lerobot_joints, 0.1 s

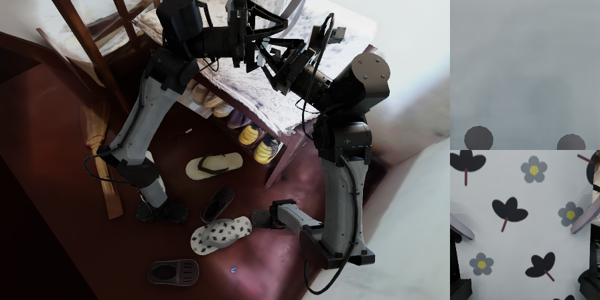R joints 9 61 98 -23 -45 71, 218 -73 599, 57 81 16, 47 -16 -87, 63. L joints -34 95 128 -20 57 -76, 236 -98 612, -4 -99 12, -42 13 90, 97. Camera -154 -14 871, 47 1 -88, 6 -100 2
{"right_j1.pos": 9.4, "right_j2.pos": 61.1, "right_j3.pos": 97.9, "right_j4.pos": -23.5, "right_j5.pos": -44.6, "right_j6.pos": 70.9, "right_grip.pos": 64, "left_j1.pos": -34.2, "left_j2.pos": 95.5, "left_j3.pos": 128.3, "left_j4.pos": -19.9, "left_j5.pos": 57.5, "left_j6.pos": -75.5, "left_grip.pos": 99}

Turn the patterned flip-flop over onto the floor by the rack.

{"right_j1.pos": 9.6, "right_j2.pos": 60.3, "right_j3.pos": 96.4, "right_j4.pos": -22.5, "right_j5.pos": -45.3, "right_j6.pos": 71.5, "right_grip.pos": 23, "left_j1.pos": -33.8, "left_j2.pos": 95.1, "left_j3.pos": 128.4, "left_j4.pos": -19.1, "left_j5.pos": 55.8, "left_j6.pos": -75.9, "left_grip.pos": 100}
